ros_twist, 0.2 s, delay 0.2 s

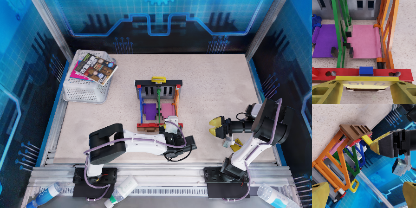R 202 -245 118, 12 96 -26, -71 27 65, 79. L 211 -47 97, 82 0 -57, 0 -100 1, 51. Camera -151 12 970, 49 1 -87, 0 -100 -1

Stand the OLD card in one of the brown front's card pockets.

right_twist: {linear: {x: 0.000, y: 0.000, z: 0.000}, angular: {x: 0.00, y: 0.00, z: 0.00}}
right_gripper: {position: 0.080}
left_twist: {linear: {x: 0.001, y: 0.000, z: -0.002}, angular: {x: 0.00, y: 0.00, z: 0.00}}
left_gripper: {position: 0.040}
